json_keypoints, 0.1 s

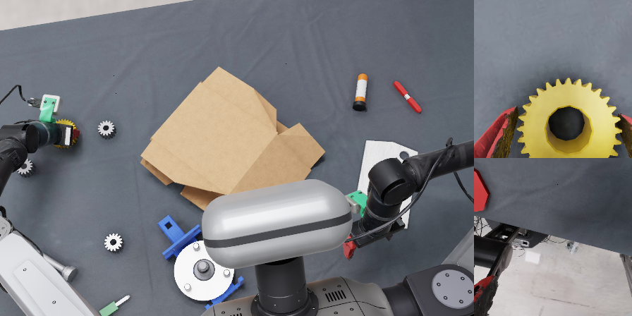R 154 -245 155, -29 5 -96, 21 -97 -11, 98. L 626 388 27, 46 -18 -87, -37 -93 0, 72. Camera -26 80 1287, 36 -8 -93, -22 -98 0
{"right": {"points": [188.9, -250.3, 270.0, 141.8, -187.5, 161.9, 166.2, -301.8, 148.8]}, "left": {"points": [570.2, 409.6, 130.9, 609.2, 345.0, 26.9, 642.8, 430.4, 27.0]}}

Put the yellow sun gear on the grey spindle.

{"left": {"points": [569.0, 408.8, 127.7, 615.3, 363.5, 23.5, 633.8, 410.4, 23.5]}}
